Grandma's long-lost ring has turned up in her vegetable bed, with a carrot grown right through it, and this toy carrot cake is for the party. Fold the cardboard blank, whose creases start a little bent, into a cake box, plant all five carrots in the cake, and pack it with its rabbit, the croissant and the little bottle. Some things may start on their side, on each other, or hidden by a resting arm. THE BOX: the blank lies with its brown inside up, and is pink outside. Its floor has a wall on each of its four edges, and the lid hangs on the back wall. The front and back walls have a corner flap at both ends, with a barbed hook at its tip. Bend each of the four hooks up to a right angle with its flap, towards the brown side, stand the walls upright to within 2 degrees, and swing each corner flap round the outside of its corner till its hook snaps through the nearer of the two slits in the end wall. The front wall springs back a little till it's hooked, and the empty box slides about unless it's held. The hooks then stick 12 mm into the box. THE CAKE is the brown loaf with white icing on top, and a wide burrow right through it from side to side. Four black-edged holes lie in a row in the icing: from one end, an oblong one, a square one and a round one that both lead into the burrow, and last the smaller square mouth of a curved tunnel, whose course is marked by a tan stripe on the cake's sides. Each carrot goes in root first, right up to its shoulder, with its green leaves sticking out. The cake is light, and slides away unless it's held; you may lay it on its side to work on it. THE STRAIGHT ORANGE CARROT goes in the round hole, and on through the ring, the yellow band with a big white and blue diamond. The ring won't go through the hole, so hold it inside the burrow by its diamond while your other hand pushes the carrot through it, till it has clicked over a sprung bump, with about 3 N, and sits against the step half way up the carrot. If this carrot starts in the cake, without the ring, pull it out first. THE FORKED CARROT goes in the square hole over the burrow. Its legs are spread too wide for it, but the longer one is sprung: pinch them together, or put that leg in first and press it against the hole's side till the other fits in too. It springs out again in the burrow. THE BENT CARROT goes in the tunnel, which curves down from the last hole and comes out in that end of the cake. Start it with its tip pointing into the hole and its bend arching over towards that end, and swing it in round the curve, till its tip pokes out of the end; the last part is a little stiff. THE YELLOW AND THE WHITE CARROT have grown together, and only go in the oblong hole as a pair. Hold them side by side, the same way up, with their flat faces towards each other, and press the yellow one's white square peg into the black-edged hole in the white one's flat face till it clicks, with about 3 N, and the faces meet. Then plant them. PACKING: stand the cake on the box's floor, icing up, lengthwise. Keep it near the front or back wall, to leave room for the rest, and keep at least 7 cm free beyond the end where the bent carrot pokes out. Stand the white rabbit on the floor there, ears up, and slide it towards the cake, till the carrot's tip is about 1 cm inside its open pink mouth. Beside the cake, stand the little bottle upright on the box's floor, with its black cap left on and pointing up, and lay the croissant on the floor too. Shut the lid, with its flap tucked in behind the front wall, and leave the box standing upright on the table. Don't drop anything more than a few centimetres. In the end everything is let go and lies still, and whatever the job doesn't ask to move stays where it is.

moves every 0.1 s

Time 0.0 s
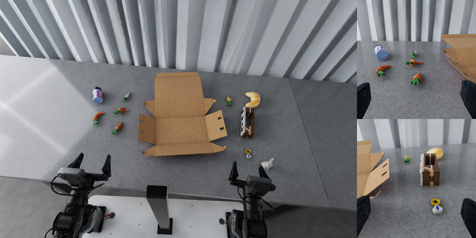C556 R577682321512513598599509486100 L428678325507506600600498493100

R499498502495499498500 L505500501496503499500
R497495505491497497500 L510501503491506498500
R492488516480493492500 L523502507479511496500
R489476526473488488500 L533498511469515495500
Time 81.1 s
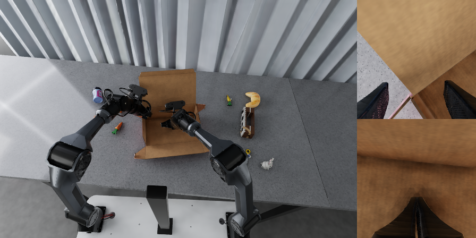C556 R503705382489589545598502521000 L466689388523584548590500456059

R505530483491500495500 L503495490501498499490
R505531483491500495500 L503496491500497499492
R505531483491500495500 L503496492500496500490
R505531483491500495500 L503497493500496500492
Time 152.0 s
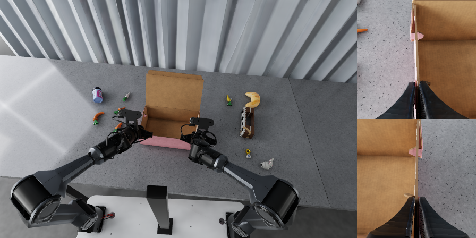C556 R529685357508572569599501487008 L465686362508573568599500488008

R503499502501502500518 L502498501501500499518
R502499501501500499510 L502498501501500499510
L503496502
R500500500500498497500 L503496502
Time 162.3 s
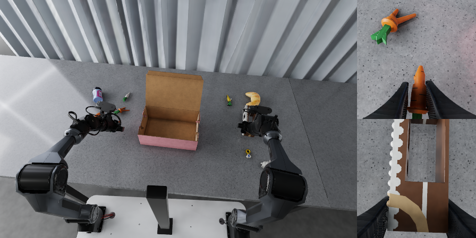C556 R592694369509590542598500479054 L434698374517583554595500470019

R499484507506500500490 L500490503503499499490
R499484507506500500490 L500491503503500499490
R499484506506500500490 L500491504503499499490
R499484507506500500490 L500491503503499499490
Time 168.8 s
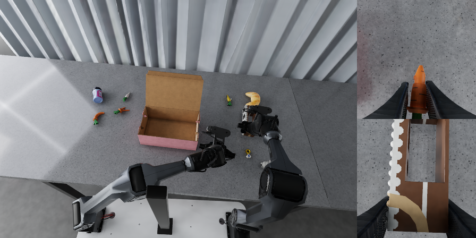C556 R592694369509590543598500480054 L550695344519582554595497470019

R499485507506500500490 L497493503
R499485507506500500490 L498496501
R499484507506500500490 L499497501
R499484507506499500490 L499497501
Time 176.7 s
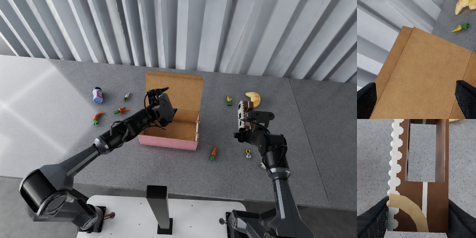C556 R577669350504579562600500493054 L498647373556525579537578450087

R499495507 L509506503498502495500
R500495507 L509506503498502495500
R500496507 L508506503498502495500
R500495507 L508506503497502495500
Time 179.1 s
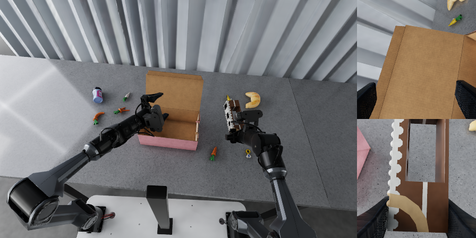C556 R564668351492578562599499515054 L490652368563519575517591462087

R422496495501465499490 L474533452528524517500
R422497487500464500490 L480532443527523513500
R422498482500464500490 L484531439526522510500
R424497475500464500490 L490525448520518504500
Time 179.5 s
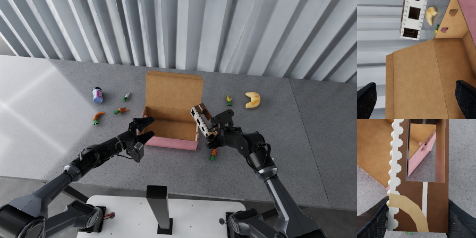C556 R539668346469579553584497554054 L480661347580511560490599496087

R425497470500464501490 L494519458514513500500
R431497465500466501490 L497510479505507496500
R436497462500468502490 L498505495499502493500
R452497470500476502490 L499502506495499492500
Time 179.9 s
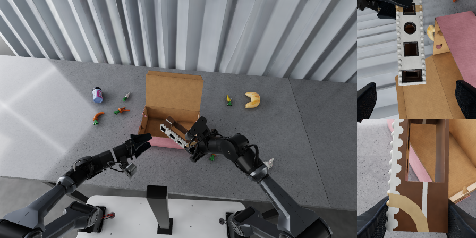C556 R518667334452579538557495582054 L479664337586507551485598512087

R466497479500483503490 L499502510493498491500
R480497490499492503490 L499503511492497491500
R487498497498497503490 L499503511492497491500
R491498500498499502490 L499503511492497491500
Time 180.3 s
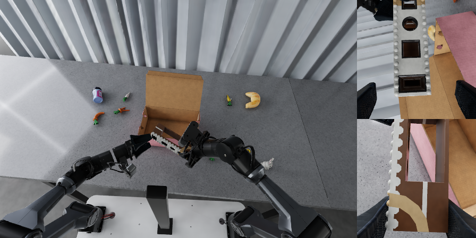C556 R513667330448579534549495587054 L479664336586506551485598513087

R492498501498499502490 L499503512492497491500
R492498501498500503490 L499503512492497491500
R493499501498500503490 L499503512492497491500
R493499501498500503490 L499503512491497491500
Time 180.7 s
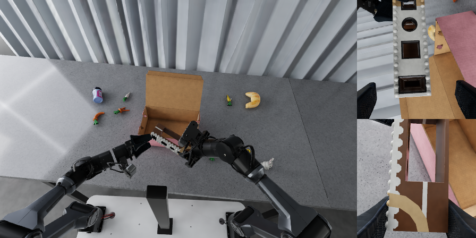C556 R512667330448579534548495587054 L479664336586506551485598514087

R493499501498500503490 L498503512491497491500
R493499501498500503490 L498503513491497491500
R493499501498500503490 L499503512491497491500
R494499501 L499503512491497491500
R495498502 L499503512491497491500
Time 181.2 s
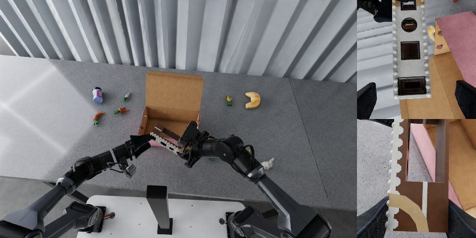C556 R512667330447579533548496588054 L479664336586507550485598514087

R495498502 L499503512491497491500
R495498502 L499503512491497491500
R495498502 L499503512491497491500
R495498502 L499504512492497491500
R495498502 L499503510494497493500
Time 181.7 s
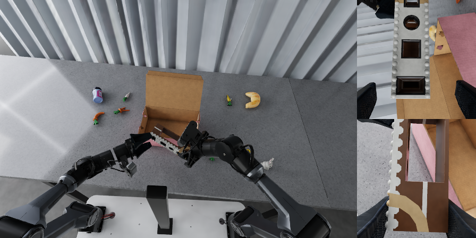C556 R511667330447579532548497588054 L479664338586505551490599508087

R496498502 L499501507496498496500
R498498501 L499500505498499497500
R499499501 L499501504498499498500
L499501504498499498500
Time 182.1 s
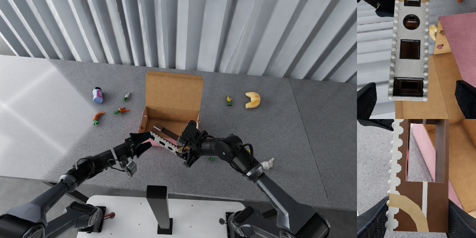C556 R511667330446578532548498588054 L479664338586505552490599507087

L499501504498499498500
L499501504498499498500
L499501504498499498500
L500500504
R500500499 L500500504
R500502496498501499490 L500500503
R500503495 L500500503
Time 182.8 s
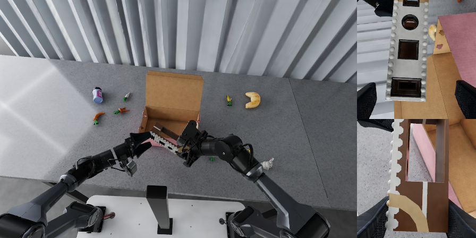C556 R511667330446578532549498587054 L479665338585505552490599507087

R500502495 L499499503
R501502496 L499499503
R501502497 L500499503
R501502497 L500499503
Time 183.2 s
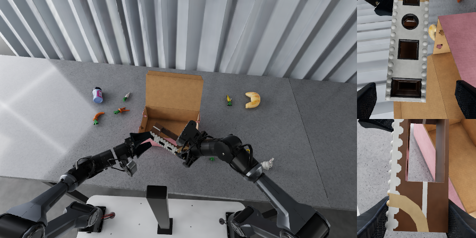C556 R510667330446578532549498587054 L479665338585505552490599506087

R502502497 L500499503
R502502497 L500499503
R502502497 L500499503
R502502497 L499499503
R502502497 L499499503
R501502497 L500499503
R501502497 L500499503
R501501498 L500499503
R501501498 L500499503
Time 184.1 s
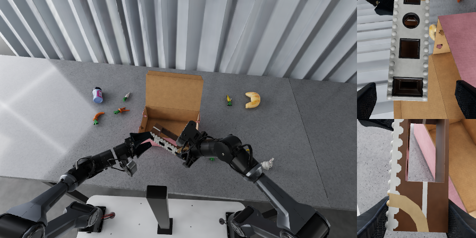C556 R510667330447578531549498587054 L479665338585505552490599506087

R501501498 L500499503
R501501498 L500499502
R501501498 L500498501
R501501498
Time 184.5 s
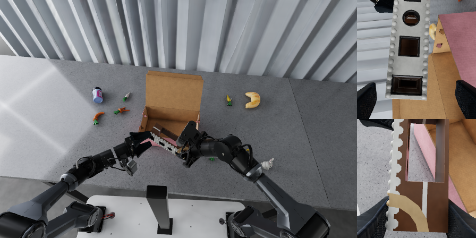C556 R510667330447578531549498587054 L479665339585505552491599505087

R501501498
R501501498
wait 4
L498498500501500501500
L494495499503499503500
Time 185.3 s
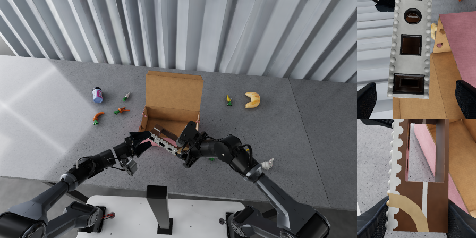C556 R510667329447579531549498587054 L479665339585505553491600505087

L493494498503499504500
L495494497503499503500
L497496499502499502500
L497498501
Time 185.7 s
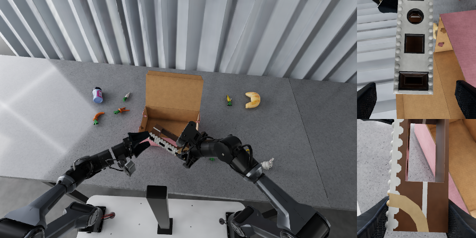C556 R511667329447579531549498587054 L478663338585505552490599507087

L497499502
L497499501
L498499501
L498499501
L498500501
L498500501
L498499501
L498499501
L498500501
L498500501
L498500501
L498499501
L498499501
L498499501
L498500501
L498500501
L498500501
L498500501
L498500501
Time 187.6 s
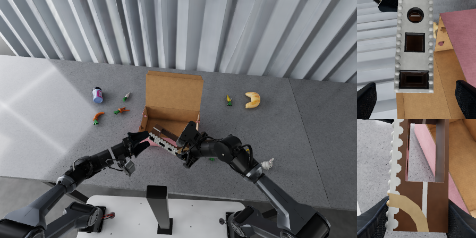C556 R511667329447579531549498587053 L478663338585505553490599508087

L499500501
L499500502
hold
hold
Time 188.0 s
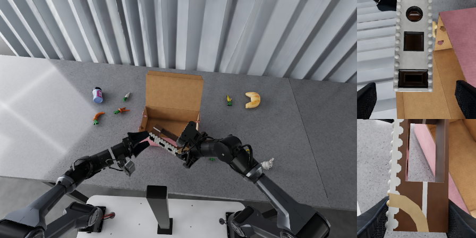C556 R511667329447579531549498587053 L477663338585505553489599508087

hold
L503498503501498502500
L508496505502497502500
L508496505502497502500
L506496505502497501500
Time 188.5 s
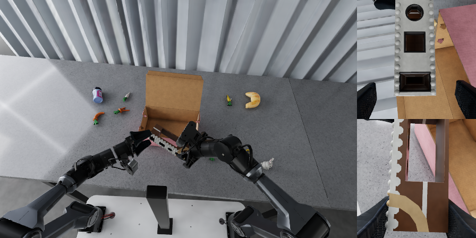C556 R511667329447579531549498587053 L479663340583506555487599509087

L505497504
L505498504
L509499507
L514501510
